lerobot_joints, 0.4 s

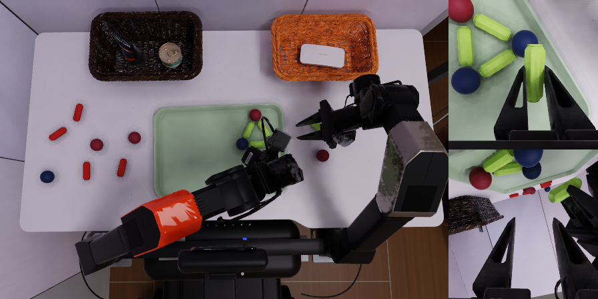R joints -1 117 -84 65 57 96, 306 -205 110, -11 82 -56, -96 6 27, 35. L joints -67 132 -113 35 22 -32, 253 -133 87, 53 -34 -77, -51 -86 3, 17. Camera 145 -2 874, 15 -1 -99, -2 -100 0
{"right_j1.pos": -0.9, "right_j2.pos": 117.0, "right_j3.pos": -84.0, "right_j4.pos": 64.6, "right_j5.pos": 57.3, "right_j6.pos": 95.7, "right_grip.pos": 37, "left_j1.pos": -67.4, "left_j2.pos": 132.2, "left_j3.pos": -112.8, "left_j4.pos": 35.2, "left_j5.pos": 22.5, "left_j6.pos": -31.8, "left_grip.pos": 18}

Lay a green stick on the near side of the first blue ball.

{"right_j1.pos": -0.3, "right_j2.pos": 110.0, "right_j3.pos": -78.6, "right_j4.pos": 54.9, "right_j5.pos": 47.9, "right_j6.pos": 61.6, "right_grip.pos": 38, "left_j1.pos": -66.0, "left_j2.pos": 139.8, "left_j3.pos": -129.1, "left_j4.pos": 52.9, "left_j5.pos": 17.3, "left_j6.pos": -37.3, "left_grip.pos": 0}
